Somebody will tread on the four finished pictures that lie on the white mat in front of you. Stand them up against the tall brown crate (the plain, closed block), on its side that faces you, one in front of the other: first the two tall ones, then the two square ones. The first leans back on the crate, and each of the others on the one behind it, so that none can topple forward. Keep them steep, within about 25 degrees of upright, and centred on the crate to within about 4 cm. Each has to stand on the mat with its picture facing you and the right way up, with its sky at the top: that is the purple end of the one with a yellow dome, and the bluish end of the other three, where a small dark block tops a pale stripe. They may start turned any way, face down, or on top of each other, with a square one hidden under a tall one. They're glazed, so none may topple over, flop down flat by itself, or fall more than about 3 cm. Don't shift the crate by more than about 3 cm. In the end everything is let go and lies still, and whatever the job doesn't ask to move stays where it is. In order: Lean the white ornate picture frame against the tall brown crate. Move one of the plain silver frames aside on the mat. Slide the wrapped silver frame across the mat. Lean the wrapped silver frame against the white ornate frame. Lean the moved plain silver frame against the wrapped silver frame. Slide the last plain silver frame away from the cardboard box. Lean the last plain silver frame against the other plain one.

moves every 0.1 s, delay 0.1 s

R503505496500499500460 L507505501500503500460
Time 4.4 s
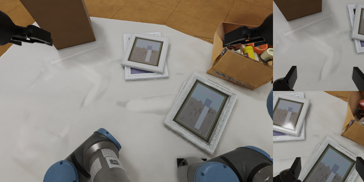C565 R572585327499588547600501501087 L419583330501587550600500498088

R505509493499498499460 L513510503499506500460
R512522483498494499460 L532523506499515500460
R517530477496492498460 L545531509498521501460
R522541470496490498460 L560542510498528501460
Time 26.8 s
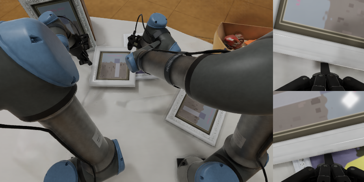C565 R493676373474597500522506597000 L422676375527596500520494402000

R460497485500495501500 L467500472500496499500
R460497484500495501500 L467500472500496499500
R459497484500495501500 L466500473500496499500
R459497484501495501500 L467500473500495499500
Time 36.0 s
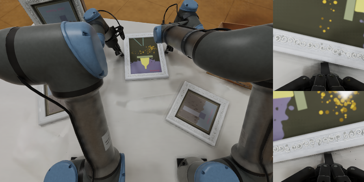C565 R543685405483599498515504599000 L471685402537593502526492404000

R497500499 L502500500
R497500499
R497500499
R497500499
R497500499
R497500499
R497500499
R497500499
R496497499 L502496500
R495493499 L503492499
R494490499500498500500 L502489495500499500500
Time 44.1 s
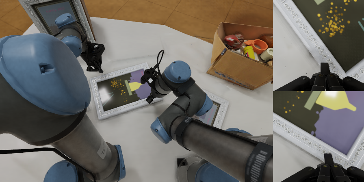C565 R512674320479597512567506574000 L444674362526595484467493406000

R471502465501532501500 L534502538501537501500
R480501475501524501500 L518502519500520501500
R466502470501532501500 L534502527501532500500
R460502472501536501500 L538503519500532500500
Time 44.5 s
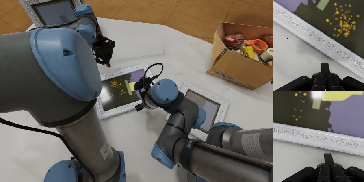C565 R502675309484597520590506543000 L454675372517596477435494424000

R460503475501533501500 L541502521501534500500
R472501485501522501500 L527502511501522501500
R488501495501509500500 L511501503500509500500
R494500498500504500500 L505500502500504500500
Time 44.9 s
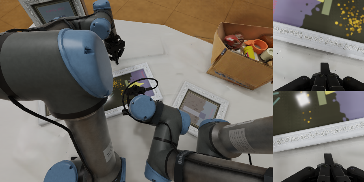C565 R490676302491596525599506511000 L467675378509596474413494450000

hold
hold
hold
hold
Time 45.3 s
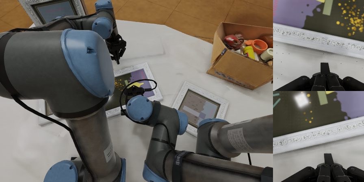C565 R490676302491596525599506511000 L467675378509596474413494451000

R500503500 L499503499
R500506500 L499506499
R501510500 L498510499
R502511500500499500500 L498512499
R502508500 L499508499
R501507500 L499508500500499500500
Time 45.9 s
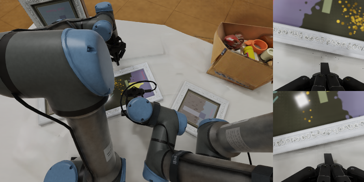C565 R490679302491596525599506512000 L466679378509596474413494451000

R501508499 L499509500
R501507499 L499508499
R501506499 L500507499
R500506500 L500507500
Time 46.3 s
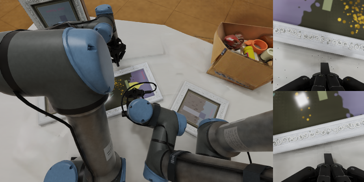C565 R490681302491596525599506512000 L466681378509596474414494450000

R500508500 L500508500
R500508501 L500508499
R500507502 L501507497
R499506504 L502507495
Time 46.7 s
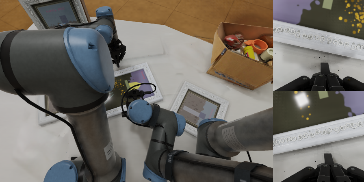C565 R490683302491596525599506512000 L466683378509596474414494450000

R499505506 L503506493
R498504507 L503505492
R497502507 L503502493
R497501506 L503500494
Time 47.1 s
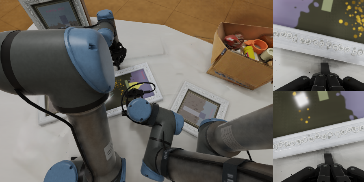C565 R490685305491596525599506512000 L466686375509596474414494450000

R498500505 L503499495
R499500504 L502499497
R499500502 L501499498
hold
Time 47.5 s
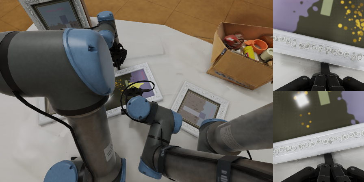C565 R489685306491596525599506512000 L467686374509596474414494450000

hold
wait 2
R499495501 L501495498
R499490502 L502491498
R499478502502499497500 L502480498501500497500
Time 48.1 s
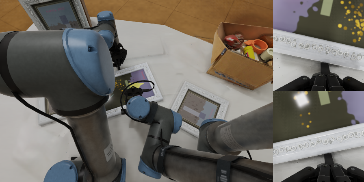C565 R489684306492597525599506512000 L467684373509596474414494450000

R499470502503499494500 L501472498502500494500
R504462505505494490500 L495464496503494490500
R511461507505490489500 L489463494504489488500
R518463512506483488500 L482465490505483487500
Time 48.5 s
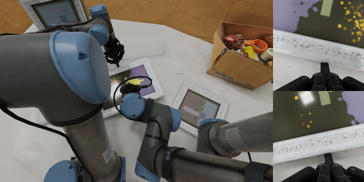C565 R491673307501596528598494518000 L465673373520596479417505444000

R520465514507480488500 L480468488506480487500
R521471517508477489500 L478473485507478488500
R521473519509477490500 L479476484507477488500
R520477521509477491500 L480479482508477489500
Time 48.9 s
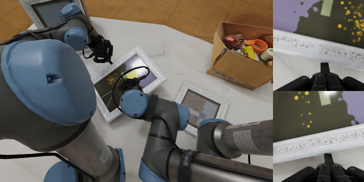C565 R499663312506593537588477543000 L457662369538592496437523426000

R519478522510477491500 L481479481508477490500
R514479525510477492500 L480480480509477491500
R510479528511476493500 L479481481510477491500
R504479533511477494500 L476482483511477492500
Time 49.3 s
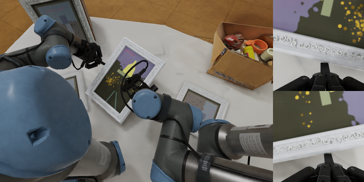C565 R506655320503587550568462562000 L448655362546586519465538415000

R500480535512477495500 L476482484511477493500
R493481539512477495500 L473482486511477494500
R489482541512477496500 L473482488511478494500
R483482542512478497500 L473483490512479495500
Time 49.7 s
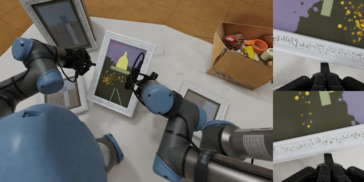C565 R506650332494580560548449572000 L439649358544579542490551414000

R480482542512479498500 L473484492512479497500
R476484542512480499500 L474486494512480498500
R474485541512481499500 L474486496512482498500
R471487540511483500500 L475487499512484498500
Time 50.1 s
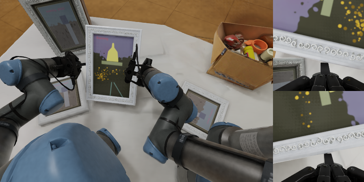C565 R498644350478569569525436572000 L427643355531569566516564425000

R469487538511484501500 L475487500511485499500
R468488538510485502500 L475489503510486500500
R466489536510485502500 L476489504510487500500
R465490535510487502500 L476490507510488501500
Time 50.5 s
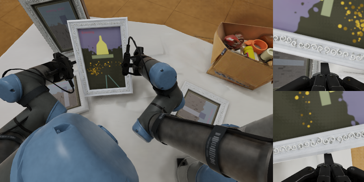C565 R487640364464560572512426567000 L416639355517559579528574439000

R464490534510488502500 L475491508510489501500
R462490533510489502500 L474492511510491502500
R461490532510490503500 L473493513510492501500
R461492531510492503500 L472492517510494502500
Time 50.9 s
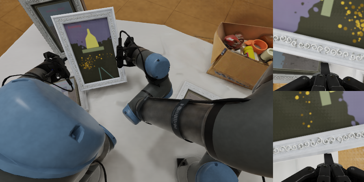C565 R477637375455551573506419559000 L407636358505550586533581451000

R460492530509494504500 L470492520510496502500
R459493528509496503500 L468493524510498503500
R458493527509498503500 L466493527510500502500
R458494527509499503500 L465495530509501502500
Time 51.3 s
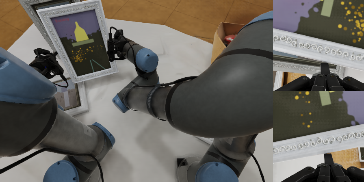C565 R463634387449540576505413549000 L395633365498539592533587464000

R457495528508499503500 L465495531508501502500
R458498529508499503500 L466499532507501502500
R458500529507499502500 L466500532507501502500
R460504530506499502500 L468505533507501502500
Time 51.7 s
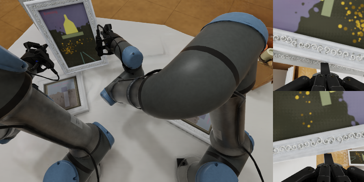C565 R448633400447529580509408539000 L379632378498529596530592473000

R460506530506499502500 L469506534506501502500
R463510530504499502500 L472510534504501501500
R465510529503499501500 L474511533503501501500
R473510524 L482511528
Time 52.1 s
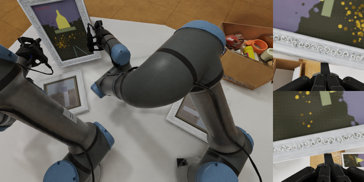C565 R436636410447524581510407534000 L368635388497523597528593478000

R480509520 L489508524
R488506513 L496506518
R490504510 L499505515
R493505505 L502506509
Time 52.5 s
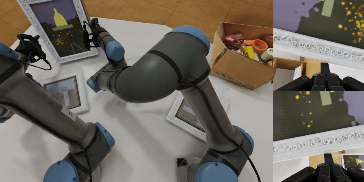C565 R431639418447523582510406534000 L363638397497522597528594480000

R494506503 L503507507
R495505500 L504505504
R495501498 L504502503
R495499497 L505499501
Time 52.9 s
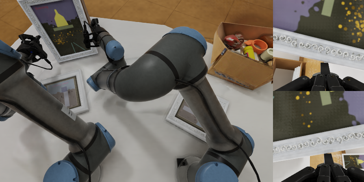C565 R430641420447524582510406534000 L362640398497522597528594479000

R495499497 L505499501
R496499497 L504499501
R495499497 L504499501
R495499497 L504499501
R495499497 L504499501
R502499499 L498499499
R508499501 L492499497
R514496496 L490496490
R518491492 L491494484
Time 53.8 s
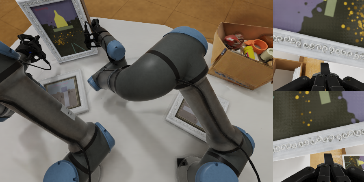C565 R433641420446524581510406534000 L360639397498522597528594479000

R518482471 L502484467
R518475456 L511476454
R514478439495499499500 L514478439494500499500
R510485434489499498500 L511486435489499497500
